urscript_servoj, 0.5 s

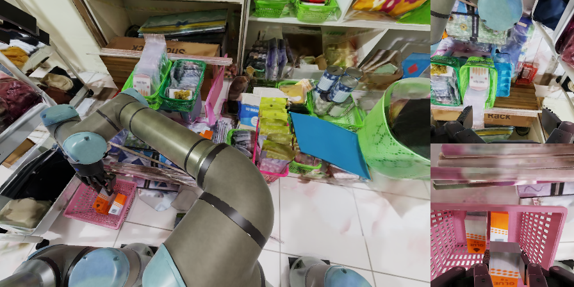R joints 146 -43 52 -86 -72 -118, 227 429 130, -37 -1 -93, -11 -99 5, 37. L joints 91 -110 87 -101 -91 1, 440 441 551, 55 0 -84, -1 100 0, 87. Camera 77 0 750, 51 6 -86, 7 -100 -3
servoj([2.5533, -0.7584, 0.9086, -1.5076, -1.2558, -2.0585]) # right
rq_move(148) # right
servoj([1.5879, -1.9280, 1.5228, -1.7541, -1.5899, 0.0217]) # left
rq_move(1) # left

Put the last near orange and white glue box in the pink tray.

servoj([2.5534, -0.7443, 0.9466, -1.5594, -1.2559, -2.0589]) # right
